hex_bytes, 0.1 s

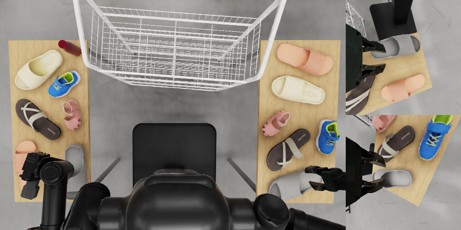R 602 1077 -348, -20 95 -25, 33 -17 -93, 41. L -530 1088 -288, -9 97 -22, -96 -3 28, 40. Camera 1109, -1 100 -6, 100 1 0

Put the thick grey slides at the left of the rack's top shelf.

7FF7F68038077FE7FE92F81C7E280282980F7C9954
